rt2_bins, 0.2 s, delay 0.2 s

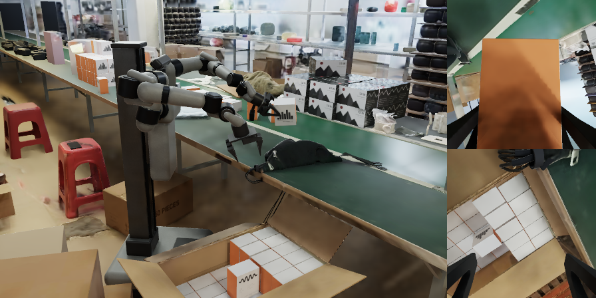R 398 -335 574, 27 13 -95, 94 16 29, 83. L 513 105 634, 88 9 -47, 6 96 29, 62. Camera 455 -1688 1092, -10 93 -34, 99 11 0

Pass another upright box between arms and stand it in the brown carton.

0 131 143 146 127 123 144 16 121 113 131 132 127 115 195
